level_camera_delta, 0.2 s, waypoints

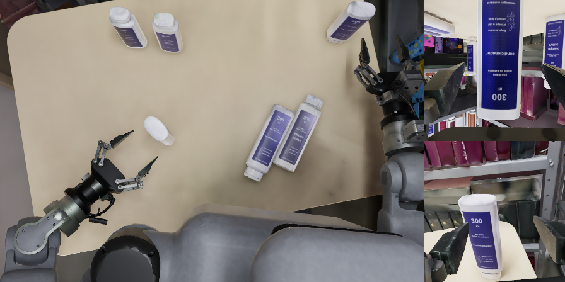R 361 854 277, -8 22 97, 100 0 8, 73. L -150 921 57, 67 34 66, -70 0 72, 79. Camera 1045, 0 100 7, 100 0 0

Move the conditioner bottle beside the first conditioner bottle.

R531511487498502504501 L500500500500500500501
